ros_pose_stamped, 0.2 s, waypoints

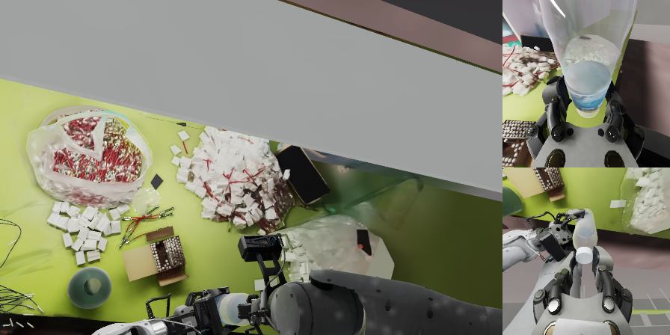R 266 -87 248, 0 -1 -100, 14 -99 1, 30. L 264 -94 97, 39 -91 -12, -92 -39 0, 65. Camera 267 239 1067, 28 -34 -90, 5 -93 37
right_pose: {position: {x: 0.2657, y: -0.0866, z: 0.2479}, orientation: {x: 0.997, y: 0.071, z: 0.002, w: 0.003}}
right_gripper: {position: 0.0305}
left_pose: {position: {x: 0.2640, y: -0.0943, z: 0.0974}, orientation: {x: 0.626, y: -0.412, z: 0.552, w: 0.366}}
left_gripper: {position: 0.0645}

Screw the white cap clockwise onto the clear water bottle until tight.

right_pose: {position: {x: 0.2655, y: -0.0867, z: 0.2481}, orientation: {x: 0.998, y: 0.070, z: 0.002, w: 0.002}}
right_gripper: {position: 0.0497}
left_pose: {position: {x: 0.2654, y: -0.0916, z: 0.0930}, orientation: {x: 0.632, y: -0.415, z: 0.546, w: 0.362}}
left_gripper: {position: 0.0242}
